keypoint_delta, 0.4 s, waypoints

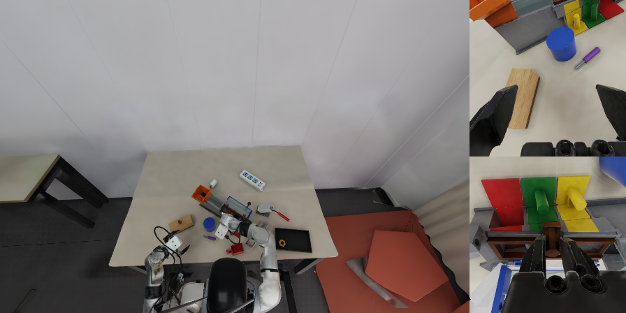R -51 1007 396, 6 93 36, -85 -15 51, 14. L -279 961 289, 47 57 68, 61 34 -71, 82. Camera 1093, -2 76 65, 100 3 0

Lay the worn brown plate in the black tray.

R505484499489498506513502492 L500500500
